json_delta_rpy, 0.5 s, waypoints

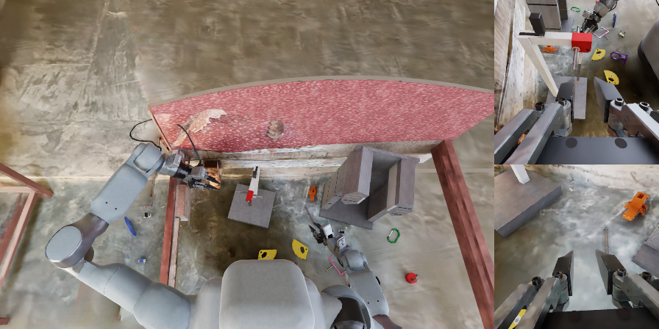R 358 -304 93, 66 39 -64, 48 -88 -4, 27. L 442 142 465, -13 -76 -64, -98 18 0, 22. Camera 53 30 1549, 40 -1 -91, -1 -100 0

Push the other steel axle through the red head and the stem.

{"right": {"position": {"x": -6.5, "y": -43.2, "z": -39.4}, "rotation": {"roll": -4.9, "pitch": 3.9, "yaw": -7.1}, "grip": 0.28}, "left": {"position": {"x": 0.1, "y": 0.8, "z": 0.0}, "rotation": {"roll": -0.1, "pitch": 0.0, "yaw": 0.1}}}
